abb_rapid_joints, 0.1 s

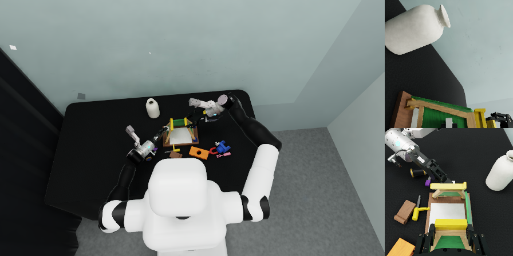R joints 79 29 -92 -53 51 3 63, 533 -34 163, -2 78 -62, 100 3 1, 52. L joints -5 22 16 -89 -92 27 3, 527 101 104, 78 -58 -22, 1 -34 94, 10. Camera -132 -21 1238, 50 -3 -87, -6 -100 0
T_ROB_R: MoveAbsJ [79.1,28.9,-91.7,-52.7,51.2,3.1,63.3], vmax, fine, tool0;
T_ROB_R: g_MoveTo 52.0;
T_ROB_L: MoveAbsJ [-5.3,22.1,16.2,-89.2,-92.4,26.7,2.6], vmax, fine, tool0;
T_ROB_L: g_MoveTo 10.0;

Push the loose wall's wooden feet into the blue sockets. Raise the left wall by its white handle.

T_ROB_R: MoveAbsJ [78.6,28.8,-92.0,-52.1,51.0,2.5,63.3], vmax, fine, tool0;
T_ROB_R: g_MoveTo 10.8;
T_ROB_L: g_MoveTo 0.0;
